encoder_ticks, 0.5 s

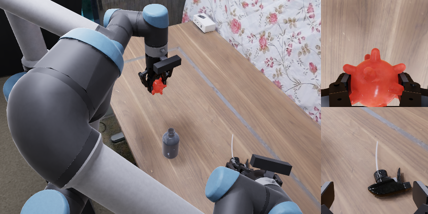R joints -223 -76 113 -109 -39 -102, 557 -325 161, 37 71 -60, 81 -57 -17, 85. L joints -217 -89 114 -114 -90 46, 450 83 187, 0 0 -100, -99 -14 0, 44. Camera 140 -614 887, 29 62 -73, 91 -42 0
-489,1188,3338,813,1599,885,85,-416,1031,3341,750,1024,2566,44

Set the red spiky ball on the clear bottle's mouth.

-489,1188,3338,813,1599,885,85,-566,1062,3274,786,1024,2422,4
